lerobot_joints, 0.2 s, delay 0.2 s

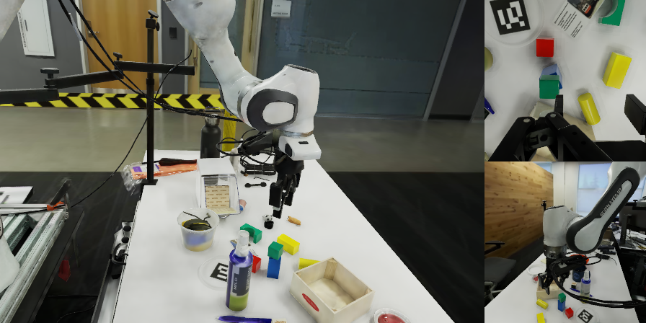R joints 19 32 -3 -111 2 145 55, 604 177 166, 2 0 -100, 63 78 1, 66. Camera 354 -507 607, 18 90 -41, 98 -15 9
{"j1.pos": 19.1, "j2.pos": 32.4, "j3.pos": -2.9, "j4.pos": -110.7, "j5.pos": 1.7, "j6.pos": 145.1, "j7.pos": 54.5, "grip.pos": 74}

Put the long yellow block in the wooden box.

{"j1.pos": 22.8, "j2.pos": 45.6, "j3.pos": -4.5, "j4.pos": -95.4, "j5.pos": 4.0, "j6.pos": 141.7, "j7.pos": 67.1, "grip.pos": 74}
